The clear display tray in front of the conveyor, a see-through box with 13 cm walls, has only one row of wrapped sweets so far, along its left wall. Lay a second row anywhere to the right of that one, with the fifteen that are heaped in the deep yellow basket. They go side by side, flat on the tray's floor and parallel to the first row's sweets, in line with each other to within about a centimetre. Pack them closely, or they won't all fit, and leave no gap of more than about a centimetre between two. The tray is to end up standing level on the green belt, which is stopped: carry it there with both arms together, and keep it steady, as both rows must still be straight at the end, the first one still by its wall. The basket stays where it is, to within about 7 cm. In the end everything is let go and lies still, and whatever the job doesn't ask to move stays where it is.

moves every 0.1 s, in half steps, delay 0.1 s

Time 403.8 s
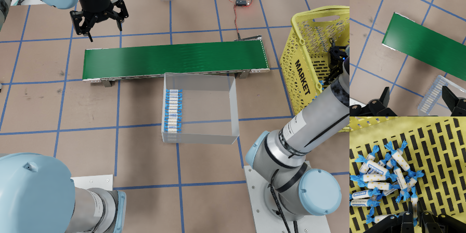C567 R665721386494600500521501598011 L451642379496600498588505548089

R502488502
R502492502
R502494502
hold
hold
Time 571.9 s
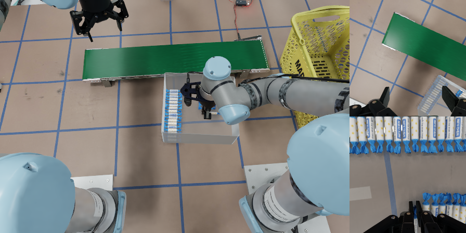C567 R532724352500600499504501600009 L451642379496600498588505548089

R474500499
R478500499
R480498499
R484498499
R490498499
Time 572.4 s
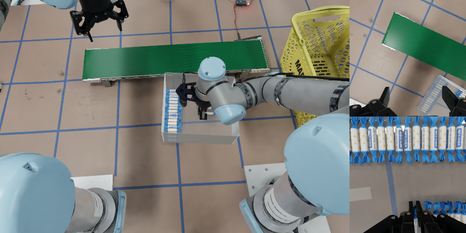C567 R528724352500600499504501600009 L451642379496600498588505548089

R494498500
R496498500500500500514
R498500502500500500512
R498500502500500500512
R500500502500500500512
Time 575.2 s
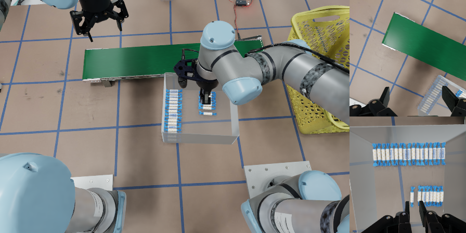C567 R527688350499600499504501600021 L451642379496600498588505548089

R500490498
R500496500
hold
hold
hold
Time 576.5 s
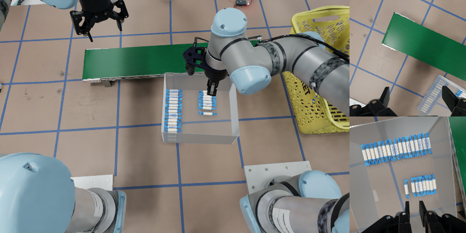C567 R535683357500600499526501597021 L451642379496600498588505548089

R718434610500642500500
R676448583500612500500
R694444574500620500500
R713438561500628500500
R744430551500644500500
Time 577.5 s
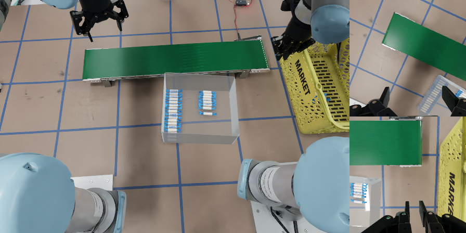C567 R596666377499600500600501500021 L451642379496600498588505548089

R714436463500628500500
R687444458500614500500
R652454458500594500500
R610466466500570500500
R571478476500546500500
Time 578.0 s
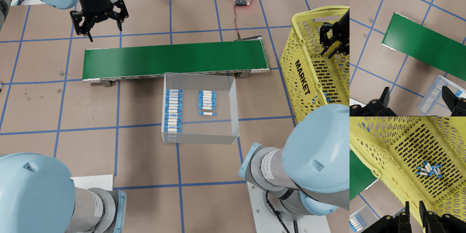C567 R626657373499600500580501441021 L451642379496600498588505548089

R541488484500526500500
R521494491500514500500
R510496497500506500500
R506498498
hold
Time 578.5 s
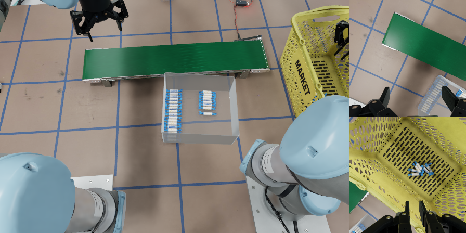C567 R633655370499600500571500429021 L451642379496600498588505548089

hold
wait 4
R504508502500498500500
R517530511500490500500
R537564522500478500500
R558604531500466500500
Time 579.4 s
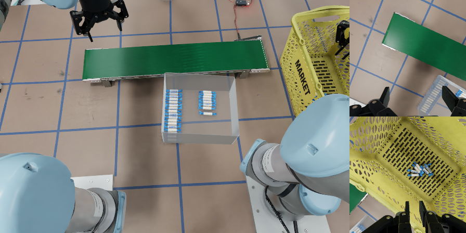C567 R634656371499600500571501430021 L451642379496600498588505548089

R578642536500454500500
R592674535500444500500
R599696527500436500500
R597710517500432500500
R590712505500432500500
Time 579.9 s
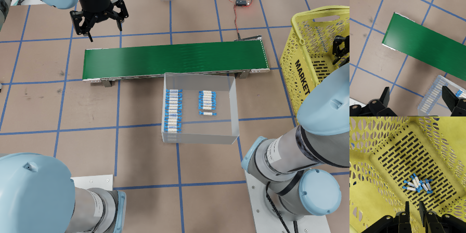C567 R646677376500600500586500449021 L451642379496600498588505548089

R578704494500434500500
R565684485500440500500
R549656481500448500500
R533616482500462500500
R521576487500474500500
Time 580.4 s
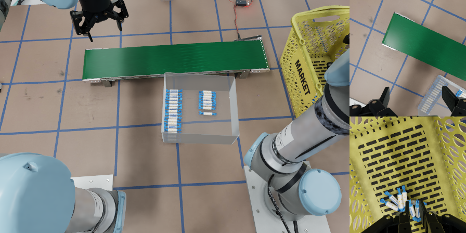C567 R657705376500600500598500480021 L451642379496600498588505548089

R510544493500486500500
R504524496500492500500
R500512498
R498506498
R498504498
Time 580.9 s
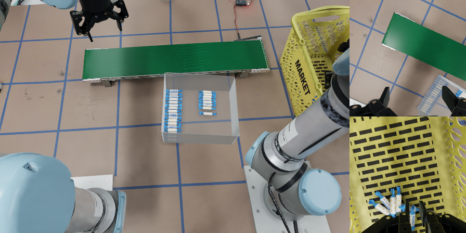C567 R660712375500600500599500488021 L451642379496600498588505548089

hold
hold
hold
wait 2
R500502500500500500479
R500506500500502500479
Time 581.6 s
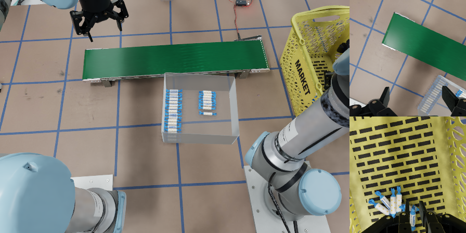C567 R659713374500600500599500489021 L451642379496600498588505548089

R500508500500502500479
R500512500
R500512500500500500490
R500514500
R500522500
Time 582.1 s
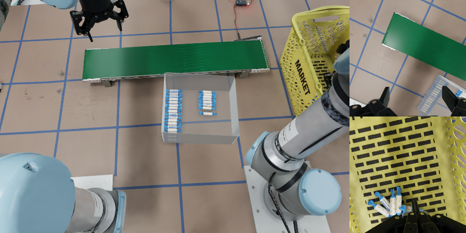C567 R659714374500600500599500488000 L451642379496600498588505548089

R500530500
R500530500
R500530500
R500528500
R499520488
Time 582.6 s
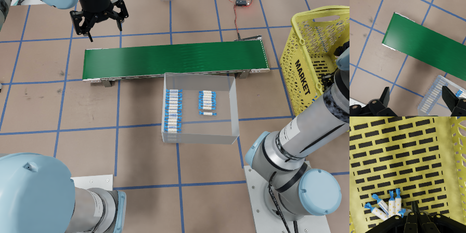C567 R659718374500600500599500488000 L451642379496600498588505548089

R497514478
R496508466
R496504460
R496500460
R496498460
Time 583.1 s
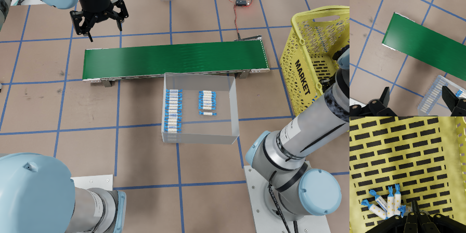C567 R659720371500600500599500488000 L451642379496600498588505548089

R496498464
R496498470
R497494480
R499488490
R500476498500500500526
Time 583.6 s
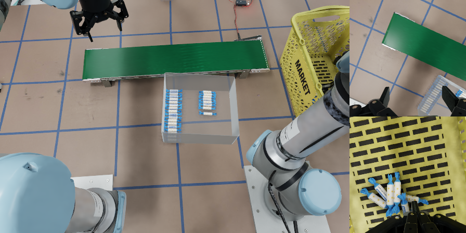C567 R658720366500600500599500488000 L451642379496600498588505548089

R500466500500500500526
R502458502500500500526
R502452504500500500526
R502456504500500500515
R502466502
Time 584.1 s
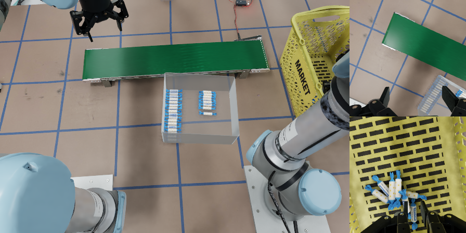C567 R658716365500600500599500488026 L451642379496600498588505548089

R502476502
R502486502
R502492502
R502494502
R502496502
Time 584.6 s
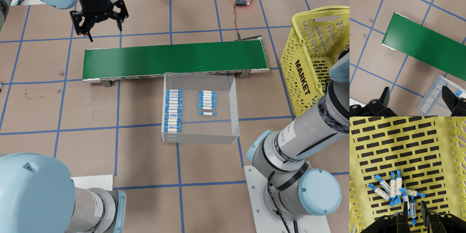C567 R658713365499600500599501488026 L451642379496600498588505548089

R500496502
hold
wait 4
R498502500500502500500
R492502502500510500500
R484504505500522500500
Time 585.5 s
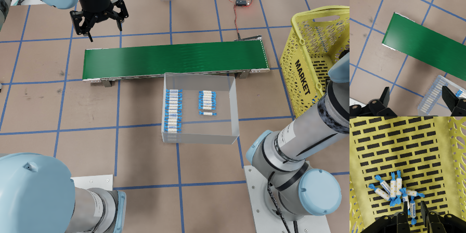C567 R658712366500600500599500488026 L451642379496600498588505548089

R472504506500534500500
R462506508500546500500
R451506509500556500500
R445508511500562500500
R443508511500568500500
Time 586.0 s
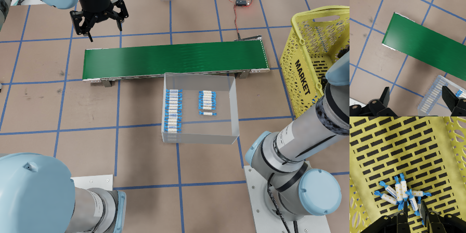C567 R654713367500600500595500470026 L451642379496600498588505548089

R441508511500568500500
R443508509500566500500
R448508507500560500500
R456506506500550500500
R468506504500538500500
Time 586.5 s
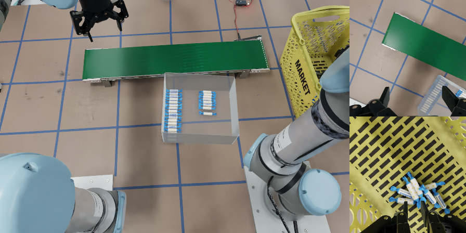C567 R645714369500600500579501439026 L451642379496600498588505548089

R480504501500526500500
R488502499500514500500
R494502500500508500500
hold
hold
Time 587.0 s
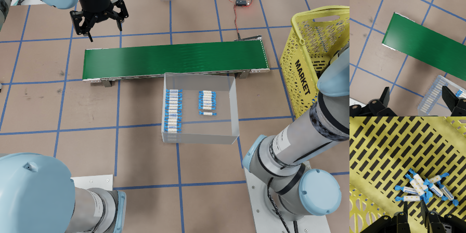C567 R642714369500600500571501429026 L451642379496600498588505548089

hold
hold
hold
R500504498500500500540
R500508498500500500540
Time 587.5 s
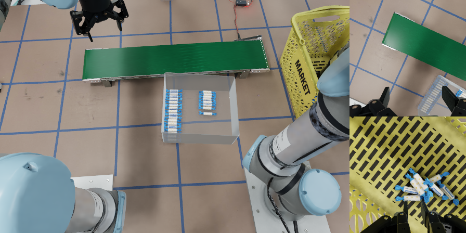C567 R642714369500600500570501429026 L451642379496600498588505548089

R500510498500500500540
R500512498500500500540
R500514500500500500537
R500514500500500500522
R502522500500500500508
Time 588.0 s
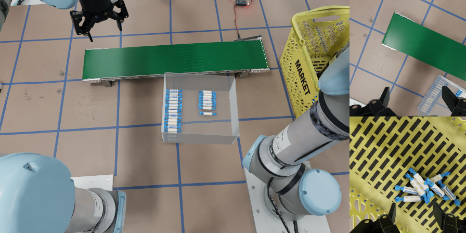C567 R642716369500600501570501429066 L451642379496600498588505548089

R502528500500500500508
R502534500
R500536500
R500534500
R500532500
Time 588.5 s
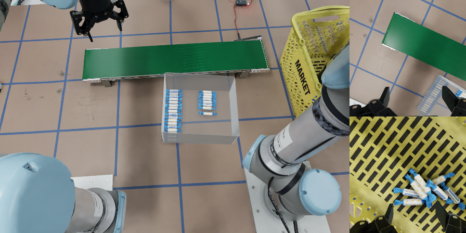C567 R642720369500600501570501429074 L451642379496600498588505548089

R500530500
R500524500
R500522500
R500520500
R500516500
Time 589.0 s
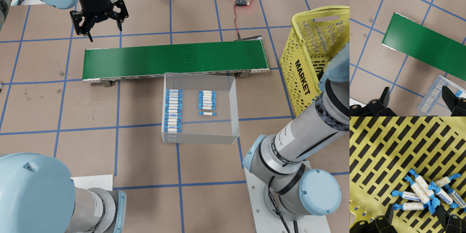C567 R642724369500600501570501429074 L451642379496600498588505548089

R500510500
R500506500
R500502500498500500460
R500500500498500500460
R502500500500500500460
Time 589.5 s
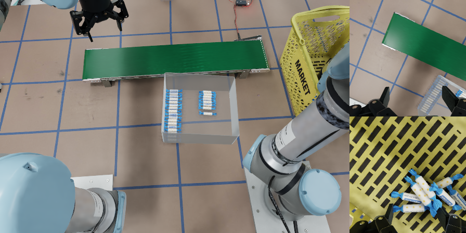C567 R642725369500600500570501429074 L451642379496600498588505548089

R502498500
R502486500500500500460
R502474500500500500460
R502462500500500500460
R502466500500500500460
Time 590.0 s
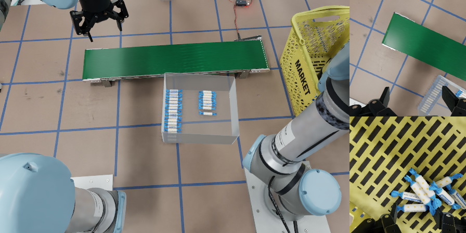C567 R642724369500600500570500429061 L451642379496600498588505548089

R502474500
R502484500
R502490500
R502494500
hold
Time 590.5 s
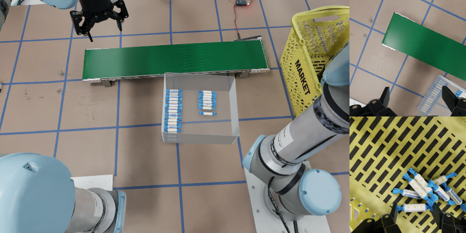C567 R642721369500600500570500429061 L451642379496600498588505548089

hold
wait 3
R500494504
R501468512
R505430522
R502382532
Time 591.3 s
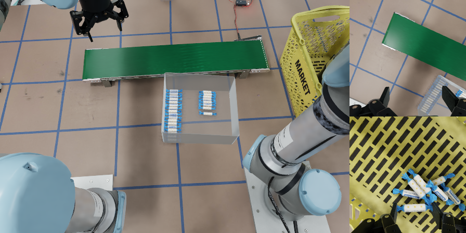C567 R642719369500600500570500429061 L451642379496600498588505548089

R498334538
R490292534
R477260525
R462242508
R464298500
